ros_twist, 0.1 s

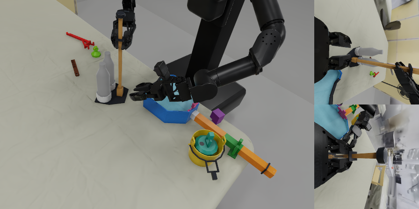R 485 -21 302, 64 59 -49, 68 -74 -1, 14. L 492 105 131, 37 -78 -50, -90 -43 0, 29. Camera 989 687 865, -52 -46 -72, -75 65 13

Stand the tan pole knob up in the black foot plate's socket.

right_twist: {linear: {x: 0.002, y: 0.000, z: -0.034}, angular: {x: 0.00, y: 0.00, z: 0.00}}
right_gripper: {position: 0.000}
left_twist: {linear: {x: 0.000, y: 0.000, z: 0.000}, angular: {x: 0.00, y: 0.00, z: 0.00}}
left_gripper: {position: 0.029}
